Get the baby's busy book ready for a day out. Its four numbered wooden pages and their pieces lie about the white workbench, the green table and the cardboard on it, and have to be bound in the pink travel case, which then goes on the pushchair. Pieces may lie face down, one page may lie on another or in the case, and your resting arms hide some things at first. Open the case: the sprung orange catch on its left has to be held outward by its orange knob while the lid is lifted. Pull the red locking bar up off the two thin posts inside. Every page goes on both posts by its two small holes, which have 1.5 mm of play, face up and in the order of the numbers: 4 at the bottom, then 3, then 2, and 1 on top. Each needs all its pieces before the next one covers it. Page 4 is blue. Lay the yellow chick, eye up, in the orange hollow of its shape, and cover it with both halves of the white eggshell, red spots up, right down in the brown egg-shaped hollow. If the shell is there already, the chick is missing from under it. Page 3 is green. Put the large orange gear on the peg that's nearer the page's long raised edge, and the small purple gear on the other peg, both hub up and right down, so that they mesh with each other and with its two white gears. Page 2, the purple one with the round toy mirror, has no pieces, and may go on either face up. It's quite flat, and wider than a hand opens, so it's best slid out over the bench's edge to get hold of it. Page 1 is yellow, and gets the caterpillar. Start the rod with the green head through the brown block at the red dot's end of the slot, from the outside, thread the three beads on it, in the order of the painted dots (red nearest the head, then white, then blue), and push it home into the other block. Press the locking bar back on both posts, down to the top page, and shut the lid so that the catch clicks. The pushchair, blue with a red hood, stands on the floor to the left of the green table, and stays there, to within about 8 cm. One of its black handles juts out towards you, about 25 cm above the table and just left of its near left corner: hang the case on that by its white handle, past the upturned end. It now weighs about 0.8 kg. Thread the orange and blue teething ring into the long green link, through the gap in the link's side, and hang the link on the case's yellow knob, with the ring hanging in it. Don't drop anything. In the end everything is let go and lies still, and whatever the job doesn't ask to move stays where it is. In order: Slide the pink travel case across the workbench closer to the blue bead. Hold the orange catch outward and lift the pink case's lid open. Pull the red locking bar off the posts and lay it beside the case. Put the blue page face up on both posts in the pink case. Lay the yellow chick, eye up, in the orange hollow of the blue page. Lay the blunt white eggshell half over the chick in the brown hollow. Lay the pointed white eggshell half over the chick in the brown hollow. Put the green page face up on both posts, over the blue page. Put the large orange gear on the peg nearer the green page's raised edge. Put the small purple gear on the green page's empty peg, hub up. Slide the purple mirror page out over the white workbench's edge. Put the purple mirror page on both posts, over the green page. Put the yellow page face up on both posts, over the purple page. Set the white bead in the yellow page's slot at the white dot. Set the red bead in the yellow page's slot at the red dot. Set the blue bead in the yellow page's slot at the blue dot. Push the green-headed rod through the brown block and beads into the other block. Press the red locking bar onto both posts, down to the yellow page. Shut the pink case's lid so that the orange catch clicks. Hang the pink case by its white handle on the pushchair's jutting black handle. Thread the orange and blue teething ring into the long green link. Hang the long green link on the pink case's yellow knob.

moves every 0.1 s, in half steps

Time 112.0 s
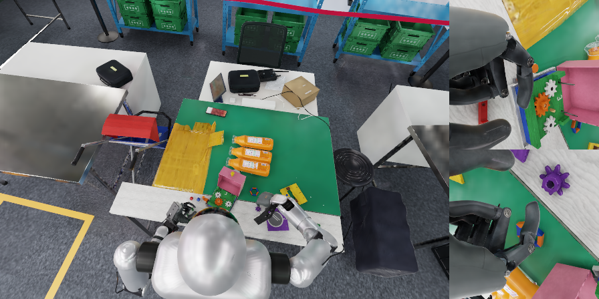C557 R561822359498600502413498549035e610760296 L465806350598509518516519403017e412783264

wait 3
R492510503500498500500
R488520505
R484522507500496500500
R488514505
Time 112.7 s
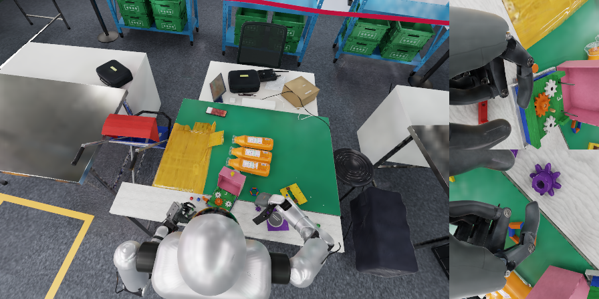C557 R559826360498600501412498547035e607762298 L465806350598509518516519403017e412783264

R490514505500498500496
R492518505
R490518505
R492516503e493498513
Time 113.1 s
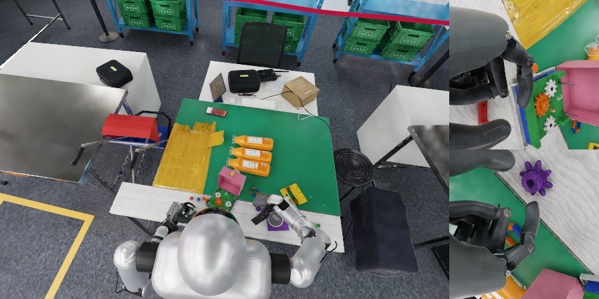C557 R558829360499600501411498546035e605763299 L465806350598509518516519403017e412783264

R496516500e495496512
R502510504
R500506504500500500490
R498506502500500502490
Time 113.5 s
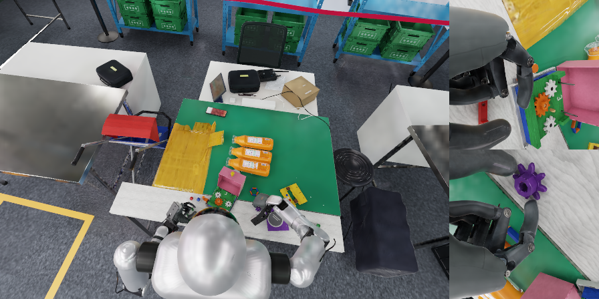C557 R557832361498600501411498546026e604763301 L465806350598509518516519403017e412783264

R500504500500500502490
R500504498500500500493
R500504500500500500483
R500504500500500500486
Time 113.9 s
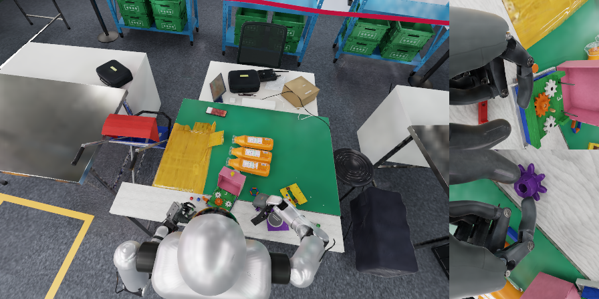C557 R557832361498600502411497546016e604763301 L465806350598509518516519403017e412783264

R500504498498500498487
R500504498498500498487
R502504498500500500487
R502504498
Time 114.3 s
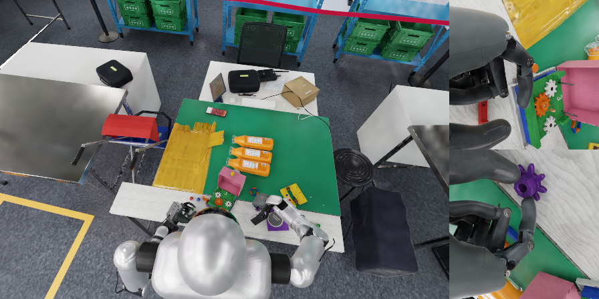C557 R557832361497600502411497546016e603763301 L465806350598509518516519403017e412783264

R502496496
R502488496
R502474500
R504462502
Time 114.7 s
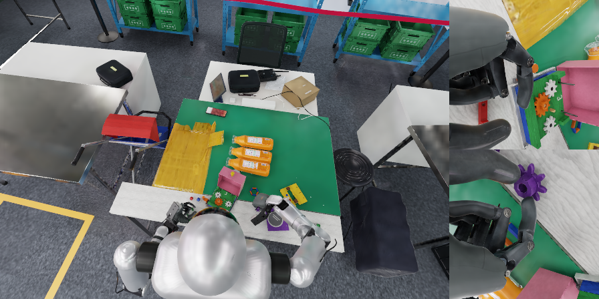C557 R557829360498600501411497545016e605762300 L465806350598509518516519403017e412783264

R504474504
R504492504
hold
hold
R473482458500502498490
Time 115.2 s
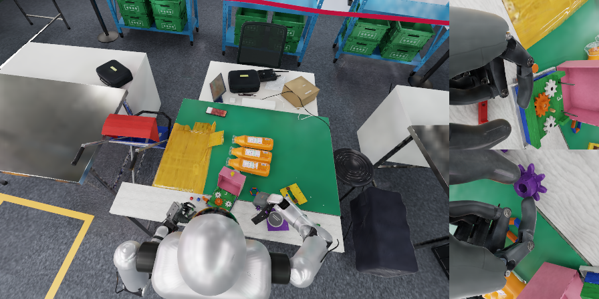C557 R557827360497600502411497545016e606761300 L465806350598509518516519403017e412783264

R444466416
R410472454498500502490
R395482514
R374478553
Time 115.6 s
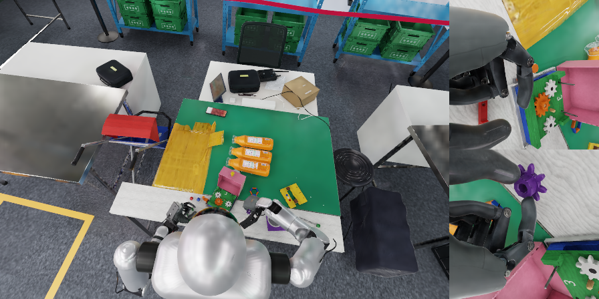C557 R539822355499600501412499547016e601764300 L465806350598509518516519403017e412783264

R374480565502500502490
R375480569
R373480567
R392496556
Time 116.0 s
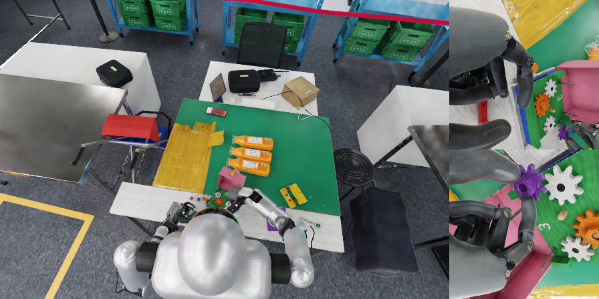C557 R518820367499600501413499548016e582765312 L465806350598509518516519403017e412783264

R411512545
R451510522
R478498506
hold
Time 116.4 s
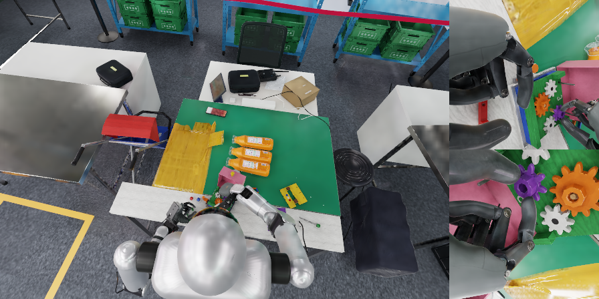C557 R507821372499600502412498548016e569763317 L465806350598509518516519403017e412783264

hold
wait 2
R498504500500502502490
R498506500500504504490
R500506498
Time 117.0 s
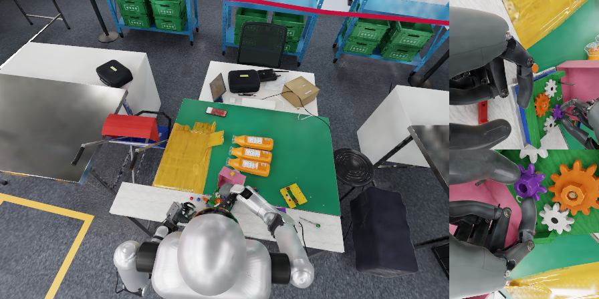C557 R507822373497600502413496549016e569764317 L465806350598509518516519403017e412783264

hold
hold
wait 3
R500504500
R500508500
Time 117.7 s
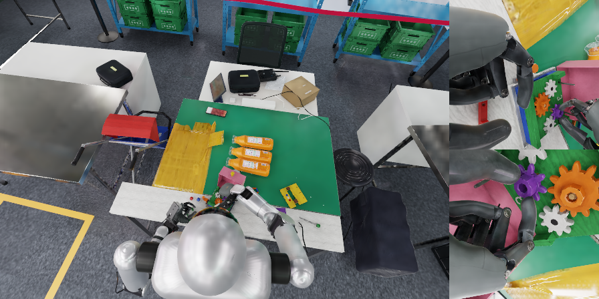C557 R507822373497600502413496549016e569764317 L465806350598509518516519403017e412783264

R498510500
R498508498
R498508498
R498510498
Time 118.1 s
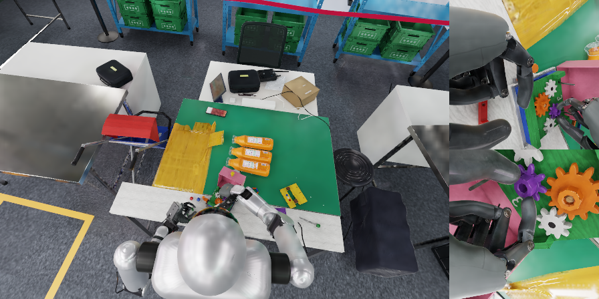C557 R507824373496600502413496549016e568764317 L465806350598509518516519403017e412783264

R500510498
R498506498
R498504500
hold
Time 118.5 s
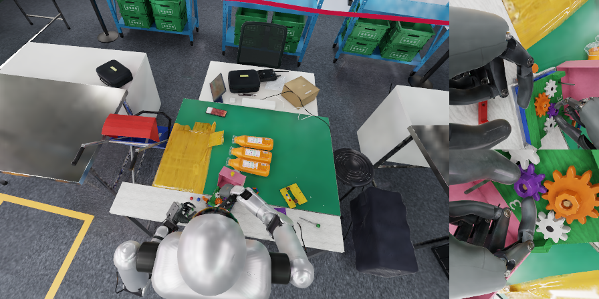C557 R507825373497600502413496550016e567764316 L465806350598509518516519403017e412783264

hold
hold
R498498498502498500514
R498496500502498500512
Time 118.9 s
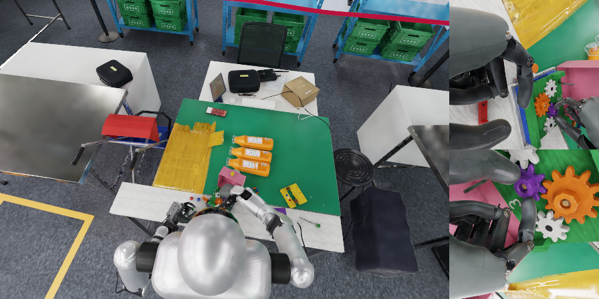C557 R507825373497600502413496549018e567764316 L465806350598509518516519403017e412783264

R500496500500500500509
hold
R502474500
R502452500
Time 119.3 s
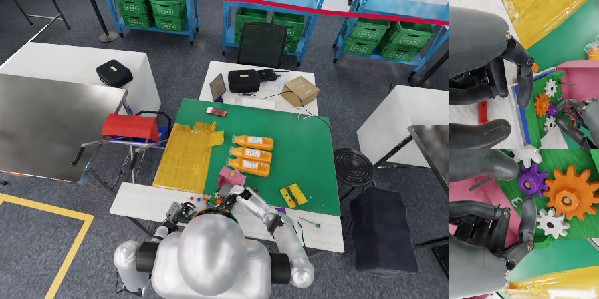C557 R507823372497600501413497549021e568764316 L465806350598509518516519403017e412783264

R502464504
R502488504
hold
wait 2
R517476491498506500500
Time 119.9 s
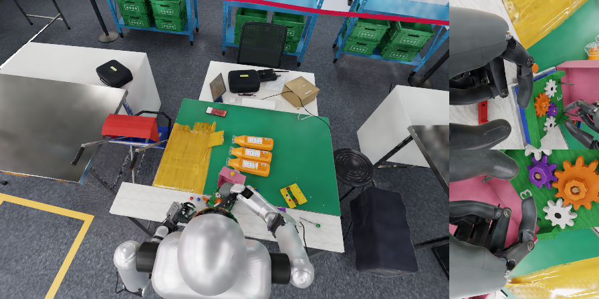C557 R507818372497600502413496550021e572764316 L465806350598509518516519403017e412783264

R533454482496512500500
R571462461492524501510
R602478442488536503510
R620492437486540501512
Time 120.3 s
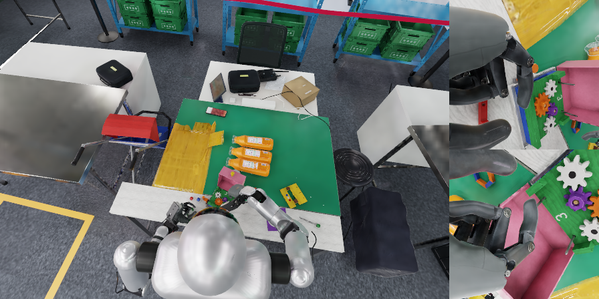C557 R519810366495600498423498563028e584768309 L465806350598509518516519403017e412783264

R620494437484540501509
R623504449484542501508
R625514459484544501506
R627528477484544501506
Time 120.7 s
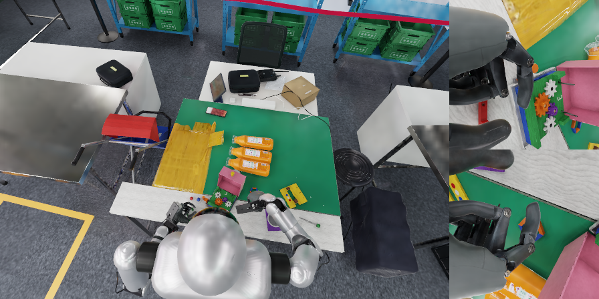C557 R547810356490599488449506586038e598772290 L465806350598509518516519403018e412783264

R624538491484542501500
R623548505484540499500
R619552513486540501500
R616552520486540501500e506498494
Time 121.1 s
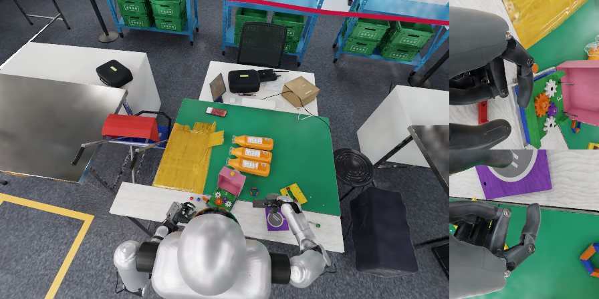C557 R572819358485597481477515596040e604771284 L465806350598509518516519403018e412783264

R616552522486538501500e500498506
R561530512492522503500
R516506505498506500500
hold
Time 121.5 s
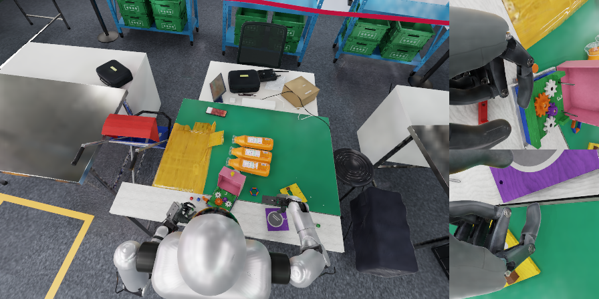C557 R584824360482596479489519598040e604771285 L465806350598509518516519403018e412783264

hold
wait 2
R498516496
R498530496
R498536494500498500500
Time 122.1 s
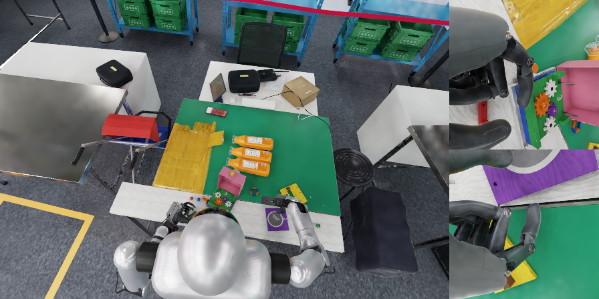C557 R583828360482596479489519597040e603771285 L465806350598509518516519403018e412783264

R498534494
R500524496
R500516500
R500508502
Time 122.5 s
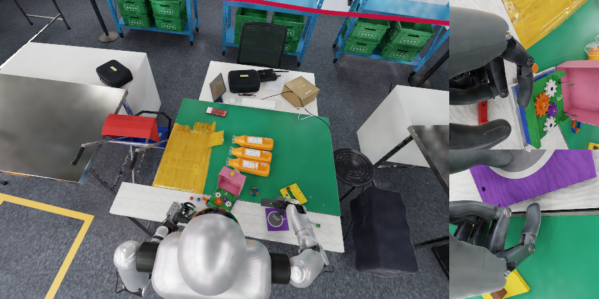C557 R583832359482596479488520597040e602771285 L465806350598509518516519403018e412783264

R498500502
hold
hold
R500500496
R501504492
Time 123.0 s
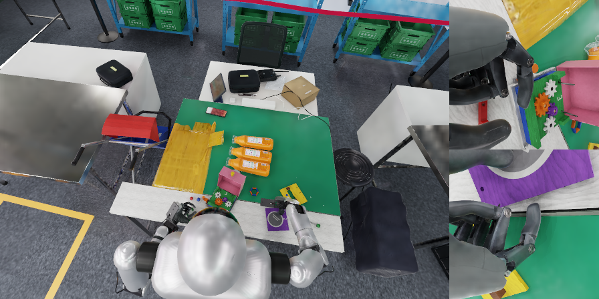C557 R583832359482596479488519597040e602772285 L465806350598509518516519403018e412783264

R503508488
R505508488
R504508478
R506508468
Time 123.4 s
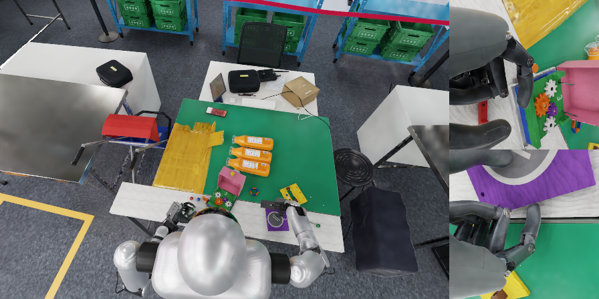C557 R583833357481596480488518598040e603772282 L465806350598509518516519403018e412783264

R507506463
R508504471
R508508471
R506508468
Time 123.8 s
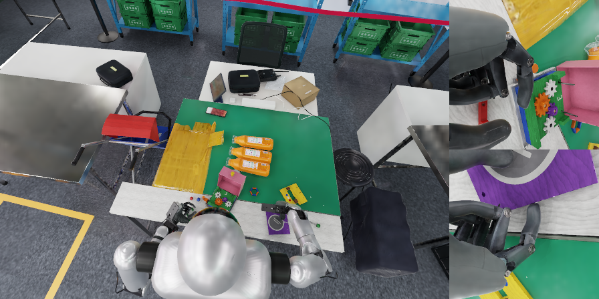C557 R584833352481596480488518598040e604772278 L465806350598509518516519403018e412783264

R507508461
R506506469
R506506469
R508506465
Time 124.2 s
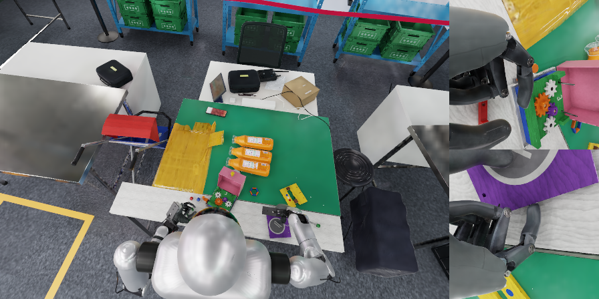C557 R584833347481596480488518598040e606771273 L465806350598509518516519403018e412783264

R507508463
R506508471
R506508469
R506506466
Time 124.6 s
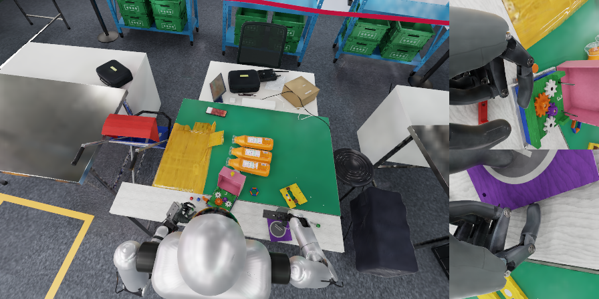C557 R585833343481596481488517598040e607771269 L465806350598509518516519403018e412783264

R507506463
R506506469
R506506471
R506506471
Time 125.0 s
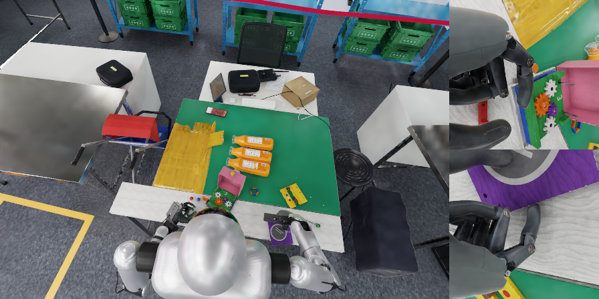C557 R585833339481596480488518598040e609770265 L465806350598509518516519403018e412783264

R506504473
R504502476
R504504478
R503506482
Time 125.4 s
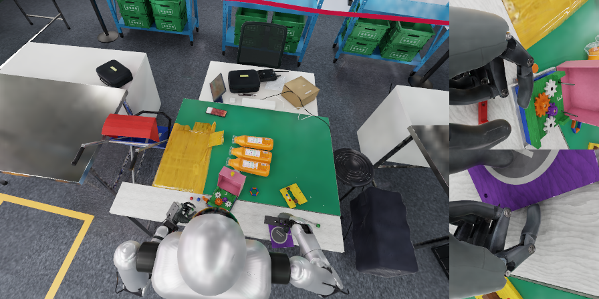C557 R586833335481596480488518598040e610769262 L465806350598509518516519403018e412783264

R503510488
R503510490
R502484494
R502456496
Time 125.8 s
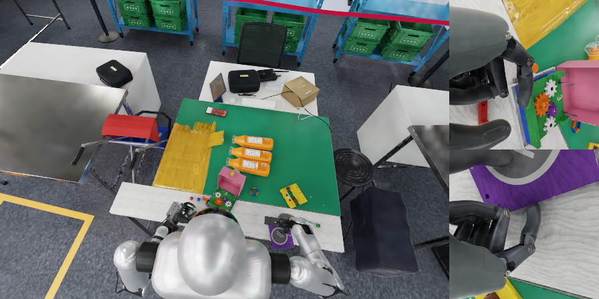C557 R586831334481596479488520597040e610769261 L465806350598509518516519403018e412783264

R502462504
R504492502
R502508498
R502508498
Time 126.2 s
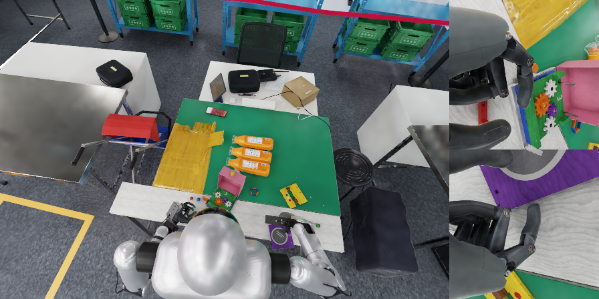C557 R586829334482596479488519597040e611768261 L465806350598509518516519403018e412783264

R500500500
R500500500
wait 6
R501474492497514512500
R503448484496530522500
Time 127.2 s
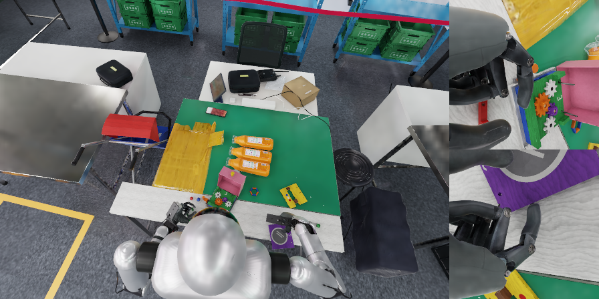C557 R587825333474594480495520598040e611768258 L465806350598509518516519403018e412783264

R506448473492542533491
R504458466489550543491
R503470464489556545492
R503478464489556545500
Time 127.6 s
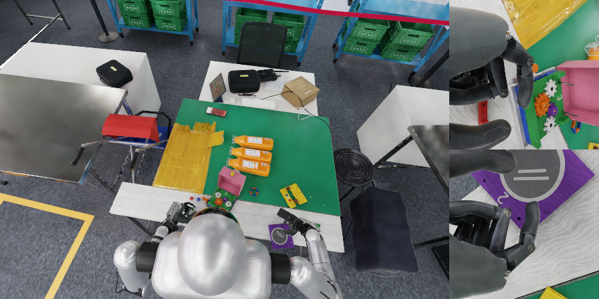C557 R588816328441580490524529593031e606768247 L465806350598509518516519403018e412783264

R503492462489556547500
R503502462489556547500
R501510462489556547500
R501510464489556545500e478484447
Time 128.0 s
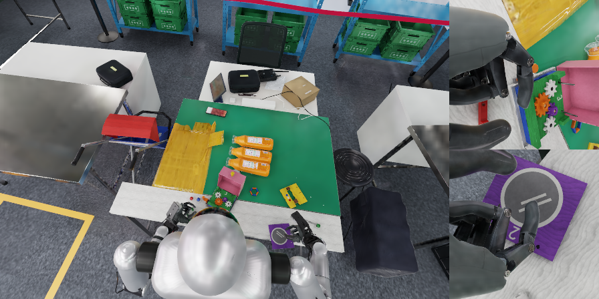C557 R589815322420559512545544578030e597770237 L465806350598509518516519403018e412783264

R503510464489556545500e488476449
R507512459487552543500
R505512462489554545500
R501510464489556547500e467486458
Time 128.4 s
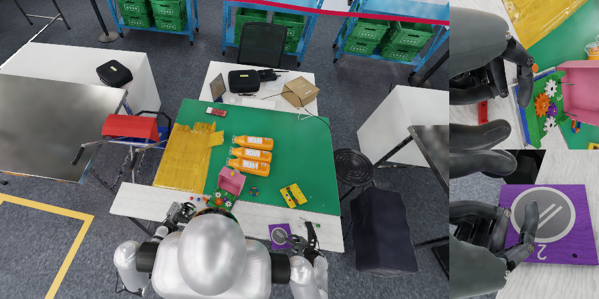C557 R591817315417529548553569550030e590767227 L465806350598509518516519403018e412783264

R501510464489556547500e475480460
R503510462489552545500
R503512464489556545500
R502516466489556547500e460488471
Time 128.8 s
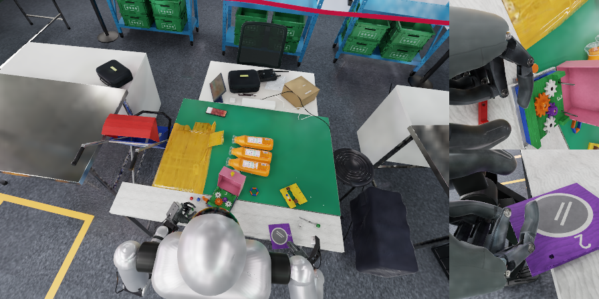C557 R592819308438509578542588524030e582764220 L465806350598509518516519403018e412783264

R502526466491556547500e470488478
R503536464489554545500
R502548466489556547500
R502554468491556547500
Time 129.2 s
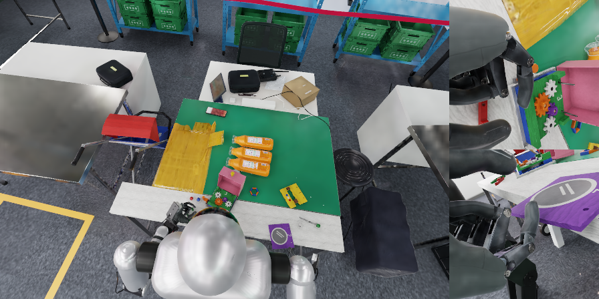C557 R593825301468500595519598506030e574764217 L465806350598509518516519403018e412783264

R499558488493544537500
R499560508496534528500
R499532514499518514500
R497508510500506504500
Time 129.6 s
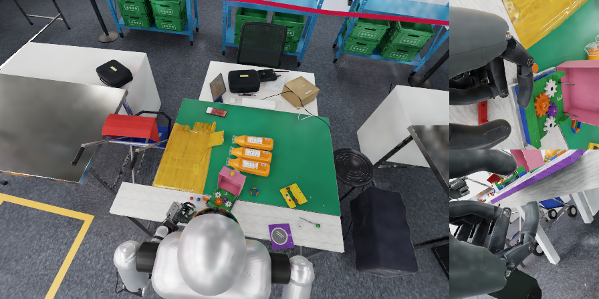C557 R593836300493501600499600499030e566769222 L465806350598509518516519403018e412783264

R500498504
hold
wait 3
R499498516
R498500530
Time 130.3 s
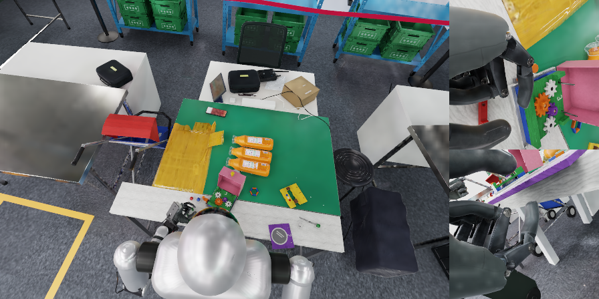C557 R593836302493501600499600499030e566770224 L465806350598509518516519403018e412783264

R495500536502498500500
R495500536
R498500522500498500481e489512517
R501498508500498500481e487506509
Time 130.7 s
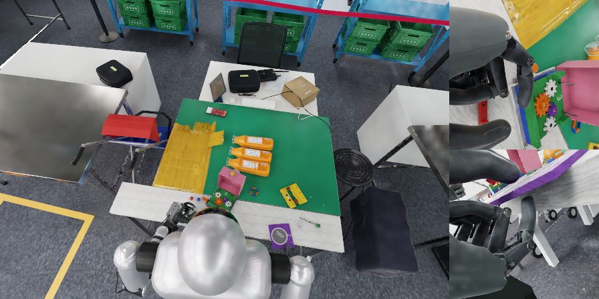C557 R593836308492500600500600500016e566772227 L465806350598509518516519403018e412783264

R500500500500500500487
R500500500500500500493
hold
hold
